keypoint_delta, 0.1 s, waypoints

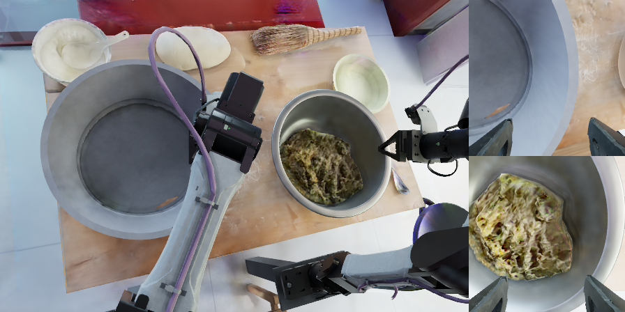R 554 656 207, -21 96 16, 98 21 5, 55. L 129 639 179, 16 97 21, 99 -16 2, 55. Camera 860, 24 94 24, 97 -25 0

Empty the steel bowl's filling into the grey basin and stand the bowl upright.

R531519512489493486478502484 L544519525512497480523504481
